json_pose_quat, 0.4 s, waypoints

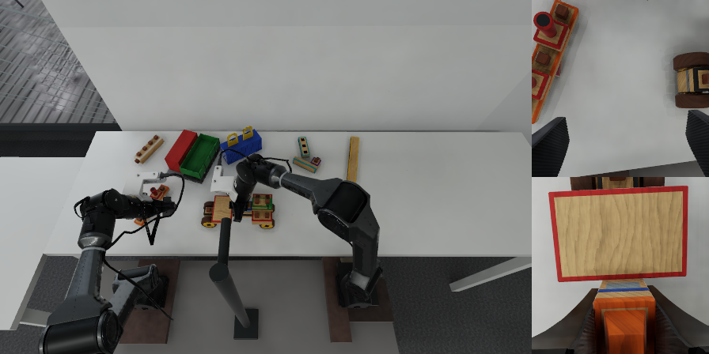R 232 51 96, 1 25 -97, 100 -3 0, 31. L 192 273 150, 41 -18 -89, -2 -98 18, 83. Camera -175 -37 889, 54 0 -84, 0 -100 0
{"right": {"position": [0.232, 0.051, 0.096], "rotation": [0.088, -0.713, -0.690, -0.091], "gripper": 0.031}, "left": {"position": [0.192, 0.273, 0.150], "rotation": [0.093, 0.973, 0.009, 0.211], "gripper": 0.083}}

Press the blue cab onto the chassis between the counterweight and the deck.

{"right": {"position": [0.232, 0.054, 0.099], "rotation": [0.086, -0.711, -0.692, -0.095], "gripper": 0.000}, "left": {"position": [0.191, 0.273, 0.150], "rotation": [0.093, 0.973, 0.010, 0.211]}}
